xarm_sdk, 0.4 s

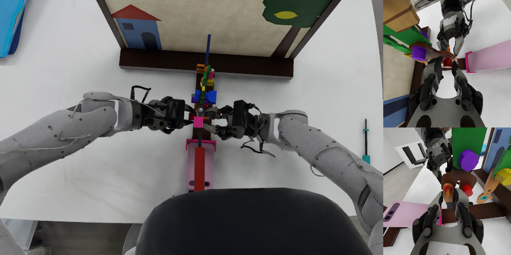R 376 0 127, 11 99 -3, 98 -12 -16, 23. L 382 41 145, 10 -87 -49, -96 4 -27, 19. Camera 193 31 1072, 17 0 -99, 1 -100 0
right.set_servo_cartesian([375.8, 0.4, 127.1, -102.1, -80.5, 5.4])
right.set_gripper_position(163)
left.set_servo_cartesian([381.8, 40.8, 144.7, -150.7, -55.9, -117.5])
left.set_gripper_position(136)

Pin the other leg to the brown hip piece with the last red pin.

right.set_servo_cartesian([376.2, 0.5, 127.6, -101.6, -80.5, 4.8])
right.set_gripper_position(0)
left.set_servo_cartesian([381.0, 33.1, 145.2, -150.6, -55.9, -117.7])
left.set_gripper_position(0)
